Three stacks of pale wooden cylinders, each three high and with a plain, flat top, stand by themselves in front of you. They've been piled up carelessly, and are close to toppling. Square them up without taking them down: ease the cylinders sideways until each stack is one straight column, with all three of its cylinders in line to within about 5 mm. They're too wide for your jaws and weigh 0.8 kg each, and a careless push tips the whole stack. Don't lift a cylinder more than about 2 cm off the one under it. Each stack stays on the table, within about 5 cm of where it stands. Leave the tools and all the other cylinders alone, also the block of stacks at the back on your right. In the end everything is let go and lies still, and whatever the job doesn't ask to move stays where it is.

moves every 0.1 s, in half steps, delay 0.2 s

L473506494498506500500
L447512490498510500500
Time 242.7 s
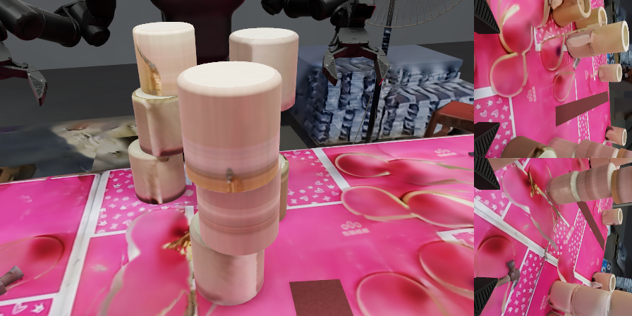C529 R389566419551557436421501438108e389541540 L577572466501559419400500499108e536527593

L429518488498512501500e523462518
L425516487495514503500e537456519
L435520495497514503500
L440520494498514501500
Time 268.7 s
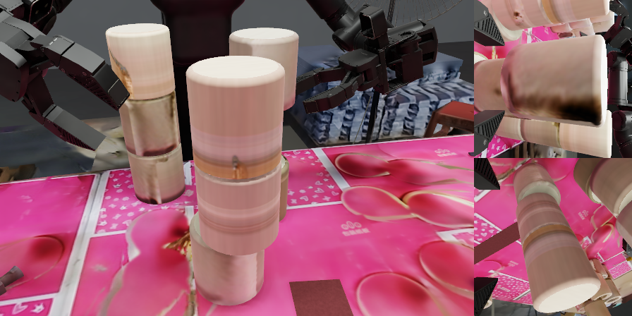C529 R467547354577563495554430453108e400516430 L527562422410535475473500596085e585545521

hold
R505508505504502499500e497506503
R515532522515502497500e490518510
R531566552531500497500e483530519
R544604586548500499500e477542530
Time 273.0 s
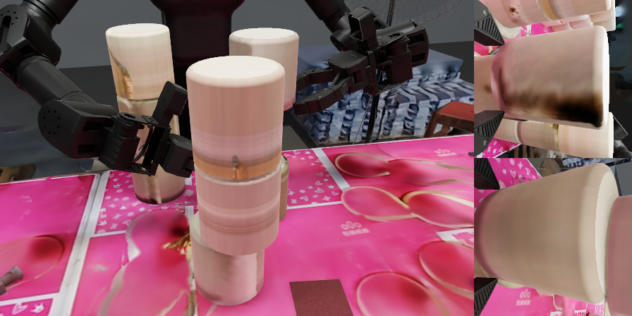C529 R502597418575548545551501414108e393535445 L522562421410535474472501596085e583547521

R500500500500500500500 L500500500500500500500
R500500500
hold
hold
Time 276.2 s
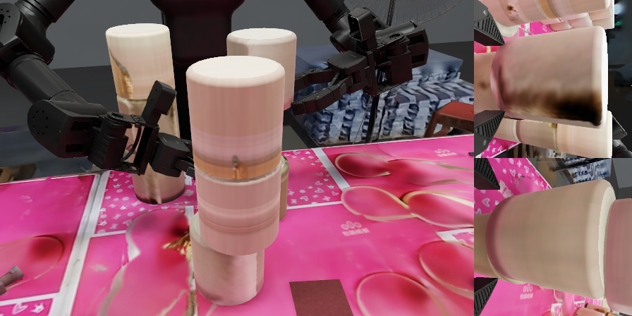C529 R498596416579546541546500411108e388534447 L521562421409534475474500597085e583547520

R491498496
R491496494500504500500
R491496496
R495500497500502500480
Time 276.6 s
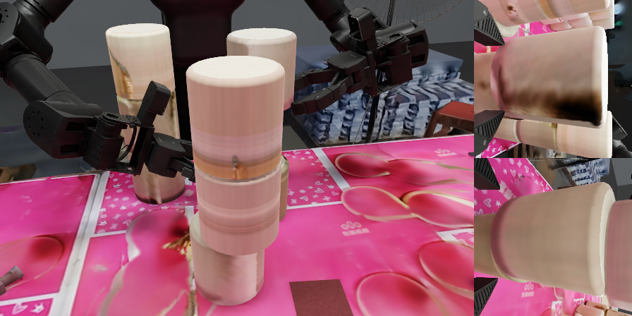C529 R497595416580545539544500410108e387534448 L521562421409534475474500597085e583547520

R499500498500502500480
R499500498500500500483
R499500498500500500492
hold
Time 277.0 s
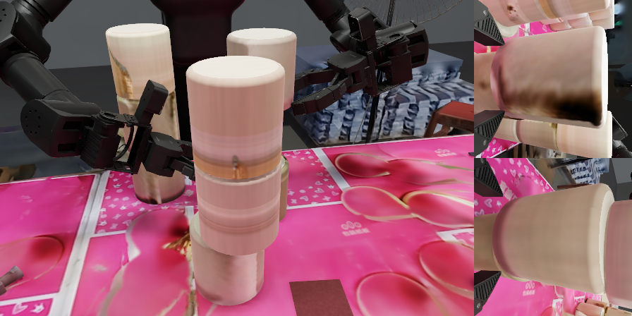C529 R496595416580546539544500410089e386534448 L521562421409534475474500597085e583547520

hold
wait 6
R506500501
R512500503
R516498502 L500498500
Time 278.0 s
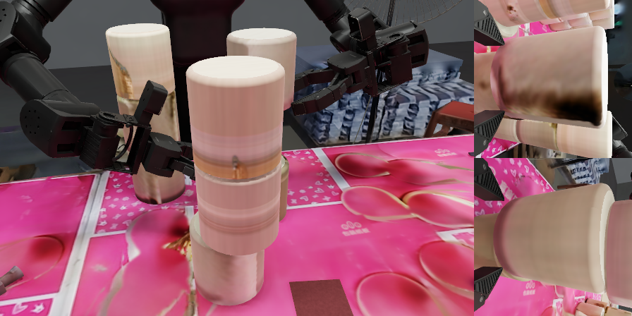C529 R496595415580545539543500410087e387534448 L521562421409534475474500597085e583547520

R516498502
R514498501
R512498503
R514496501
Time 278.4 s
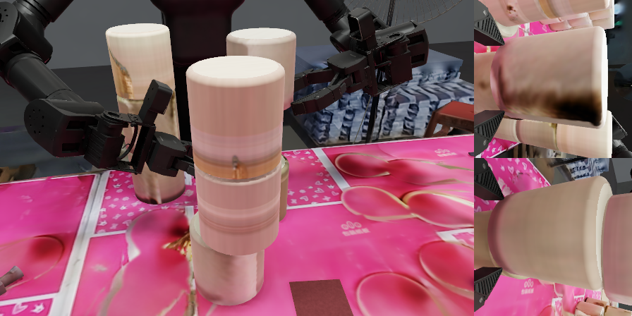C529 R498595415580546539543501410090e388534448 L521562421409534475474500597085e583547520

R516496502 L500498500
R520494501
R520494501499500498506
R518494500
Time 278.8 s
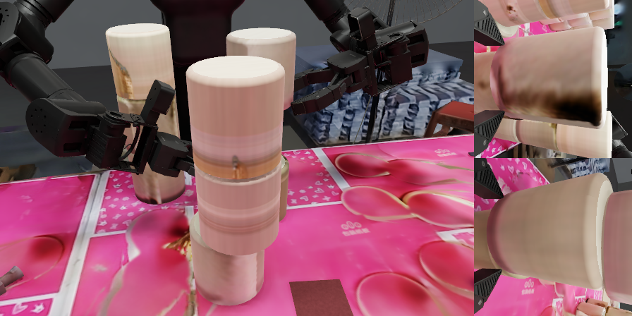C529 R499595415580546539543501410092e388534447 L521562421409534475474500597085e583547520

R518494500 L500500502
R520494501 L500500502
R520494501 L498500500
R519494498 L498500500
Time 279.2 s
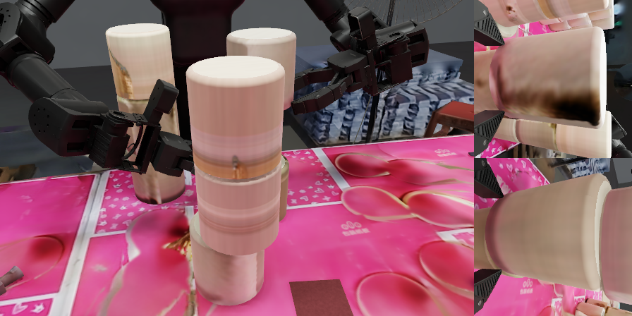C529 R501595415580546539544501410092e389534447 L521561421409534475474501597085e583547520

R521494499
R519494498
R519494498
R519496498 L500500502
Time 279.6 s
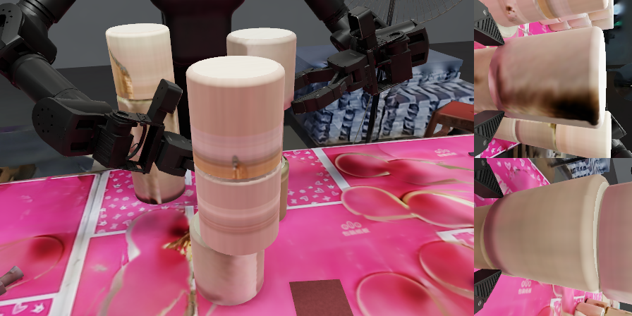C529 R502595415580546539544501410093e390535446 L521561421409534475474501597086e583547520

R521494499 L500498502
R516494500
R514494501
R512494501
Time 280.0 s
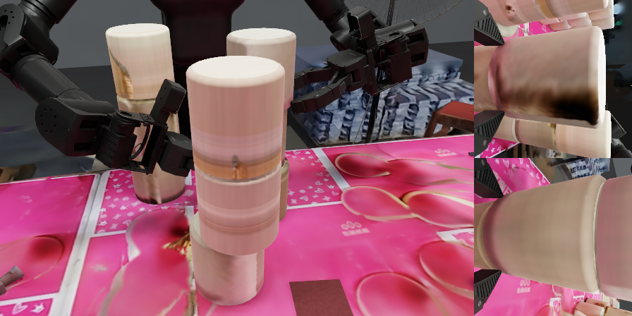C529 R503595414580546539544501410093e391535446 L521561421409534475474500597086e583547520

R512494501
R512494501
R512496501
R512496501
R512494501
R514496503
R518496504
R519496506
R519496506
R500500500500500500500
R500500500
hold
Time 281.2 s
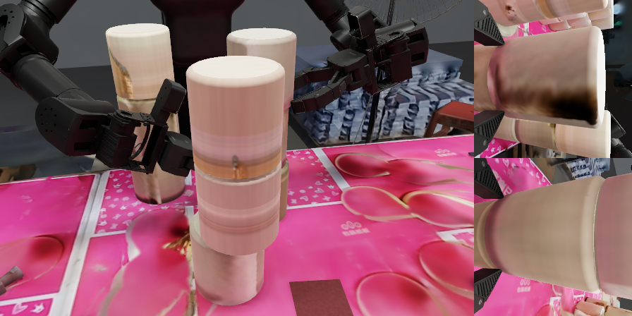C529 R504595414580546539543501410092e391535446 L521561421409534475474500597086e583547520

hold
hold
R501500502500500500514 L498502500
R505500505 L499500498
R507500506500500500496
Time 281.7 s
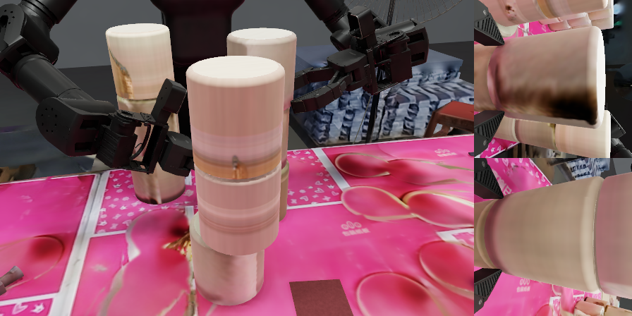C529 R504595414580546539543500410092e392535446 L521561421409534475474500597086e583547520

R507500506500500500491
R506502508500500500490
R506502508500500500495
R508502508
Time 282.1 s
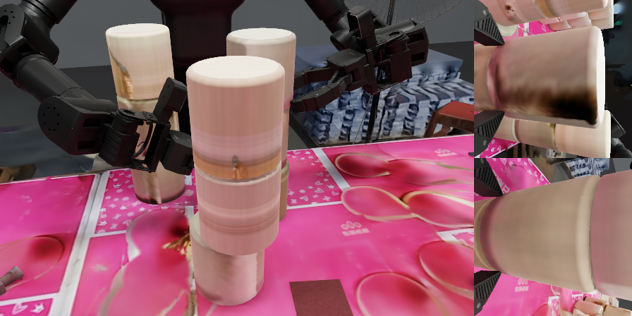C529 R504594414580546538543500410095e392535446 L520561421409534476474501597086e583547520

R510502509
R514500511 L500498498
R516500512500498500506
R514500511
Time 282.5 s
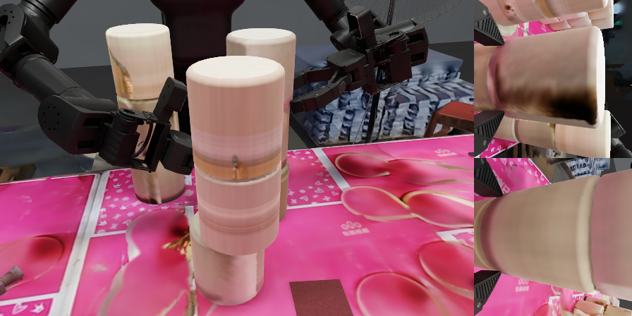C529 R505594415580547538543500409095e391535446 L520561421409534476474500597086e583547519

R512500511
R512500511
R512498511
R512498511
R512500511
R512498511
R512498511
R511498513
R513498513
R515496514
R515496514
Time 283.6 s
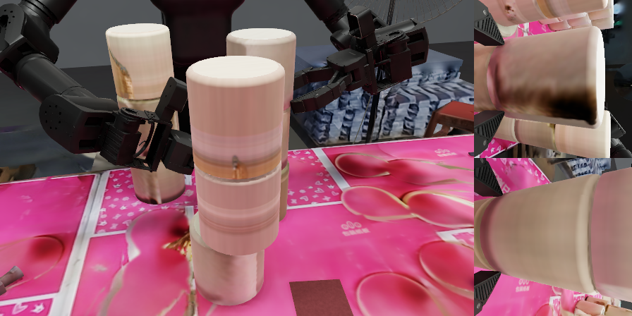C529 R505594415580547538543501410096e392535446 L520561421409534476474500597086e583547519

R515496514
R517496514
R515496514
R515494514
R515494514
R515496514
R513496513
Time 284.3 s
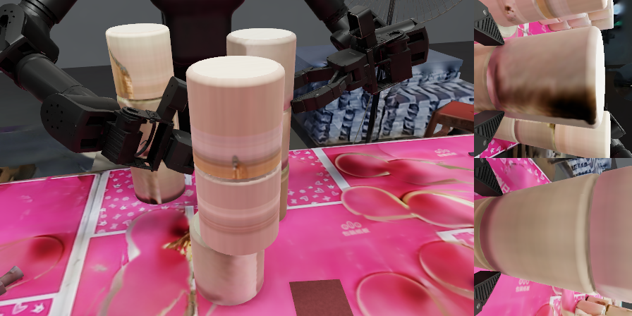C529 R506595415580547538542501409096e392535446 L520561420409534475474500597086e583547519

R513494513
R513494513
R513496513
R504496509500498498514
R493498503
R482502498500498498496
R481508494502500500493
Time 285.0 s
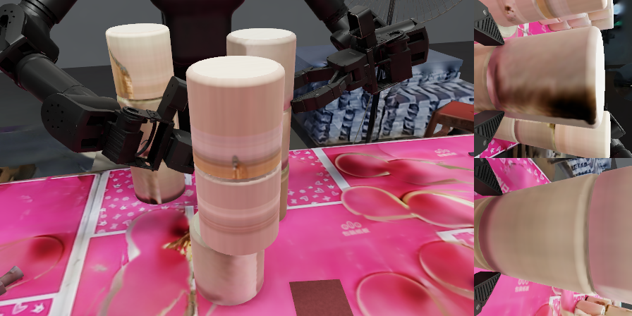C529 R506593415580546538543500410103e392535446 L520561420409534475474500597086e583547519

R479500493502500500504
R476492497500500500508
R471492493500502502509
R470490495500500500505
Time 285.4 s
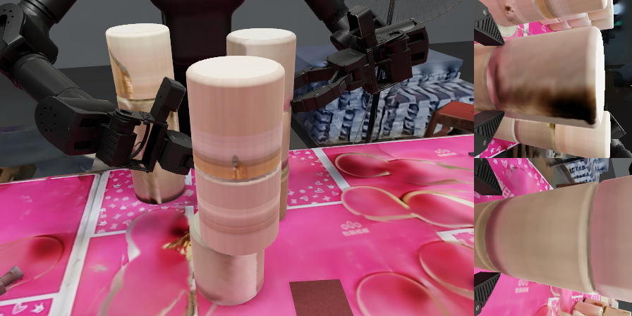C529 R502593414580546539543500410103e390534446 L520561420409534475474500597086e583547519

R476492497
R453476489
R426458483
R417446467
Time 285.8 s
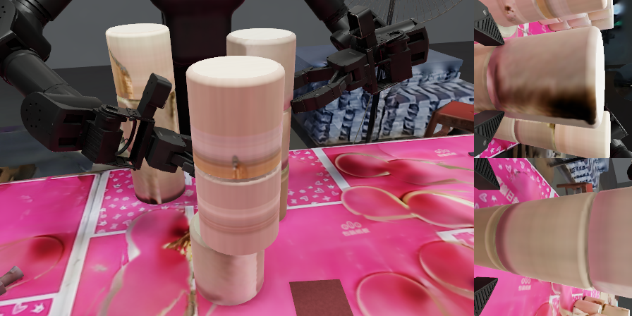C529 R496590413580545540544501410108e385531447 L520561420409534475474500597086e583547519

R426440464
R441430454
R451428444
R467436447
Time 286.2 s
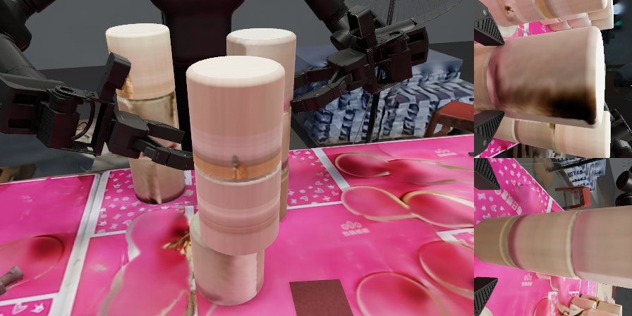C529 R481578406580545540544501410108e378524447 L520561420409534475474500597086e583547519

R473446455
R485470476
R492490490
R496502501
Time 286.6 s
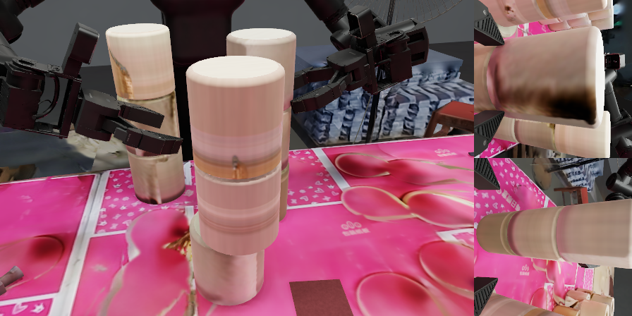C529 R476567398580546539544500410108e376520445 L520561420409534475474500597086e583547519

R496502501
R496502501
R498502501
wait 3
L508500500
L518500500
L540510495508494500517
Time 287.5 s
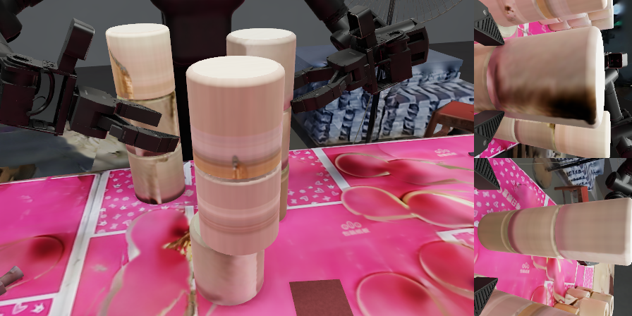C529 R476567398580546539543500410108e376519445 L521561421409534476474501597086e584546519

L556520488515486499517
L560532479525480500514
L560540473531476501506
L553538467531476501500
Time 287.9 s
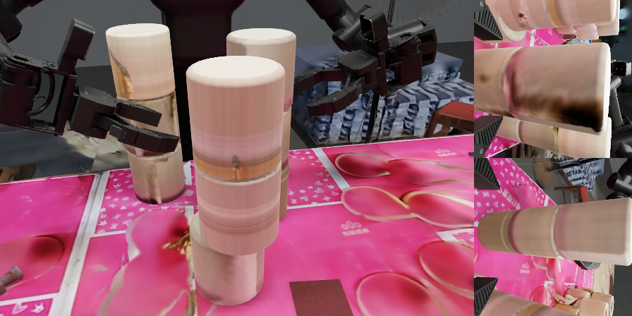C529 R476567398580546539543500410108e376519445 L529565419411537473468490594101e585545519

L545536465531476501500
L534534461530476503500
L525534461530476505500
L518532459530474505500
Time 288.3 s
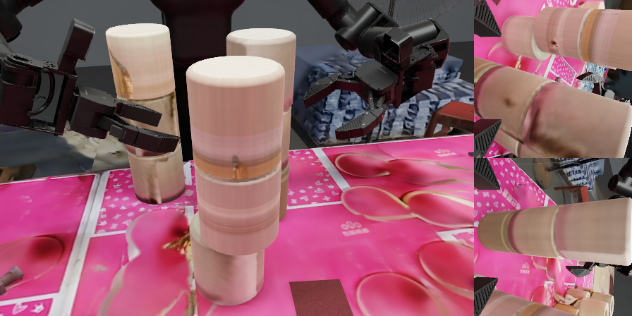C529 R476567398580546539543500410108e376519445 L538573413415542468453469583103e585544516

L516532458530474503500
L510530457528476504500
L508528457527474506500
L504528456529474507500
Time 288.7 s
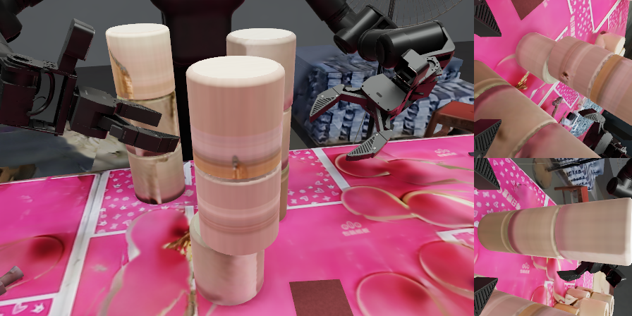C529 R476567398580546539543500410108e376519445 L540580405420547463441451564103e582545510

L503524453527474506500
L499522452527474506500
L496522454527474506500
L493520451527472508500
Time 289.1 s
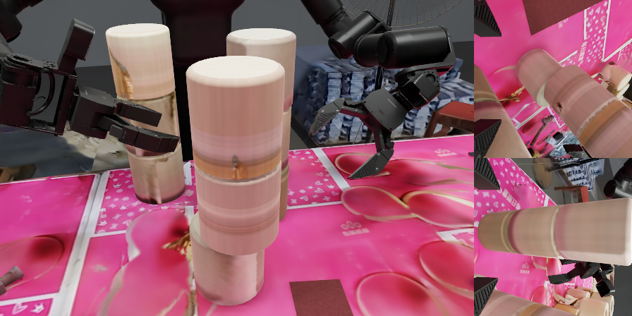C529 R476567398580546539543500410108e376519445 L539586396425552459434437540103e576547501

L491520451526472510500
L488520452524472510500
L488520452525472508500
L486520454526472510500
